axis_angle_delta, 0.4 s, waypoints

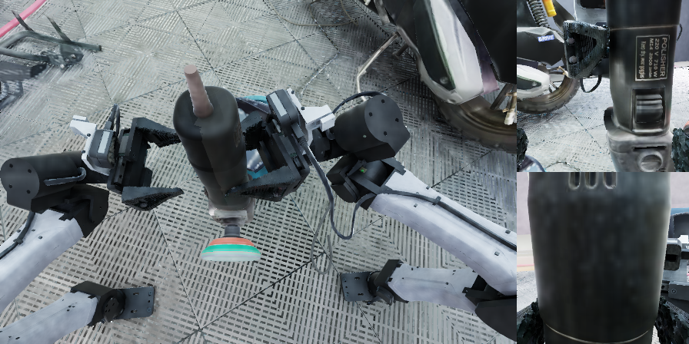R 178 26 454, -32 94 16, 94 33 -5, 67. L 219 106 391, -7 -98 18, -100 7 -2, 93. Camera 50 6 744, 39 -6 -92, -6 -100 4

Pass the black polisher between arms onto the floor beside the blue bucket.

right position: -0.4 -0.3 0.3; rotation: 0.31 -0.61 0.73 1.2; gripper: 2.8
left position: -3.2 -3.1 0.5; rotation: -0.07 0.11 -0.99 8.0; gripper: 9.4
